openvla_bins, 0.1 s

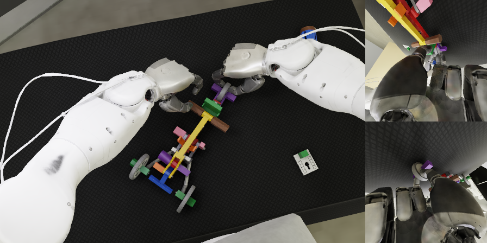R 118 -92 948, -22 37 90, 80 60 -5, 11, tips -39 -87 192, -37 -105 193, -20 -77 100, 0 -78 94, 18 -84 82. L 24 -58 879, 37 31 88, 38 -91 16, 22, tips -42 81 193, -41 111 193, -22 77 101, -3 78 96, 16 84 85. Camera 940, 0 -26 -97

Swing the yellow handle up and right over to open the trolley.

128 128 128 128 128 128 0 128 128 128 128 128 128 128 128 128 128 128 128 128 128 128 127 130 130 129 126 135 63 128 128 128 128 128 128 128 128 128 128 128 128 128 128 128
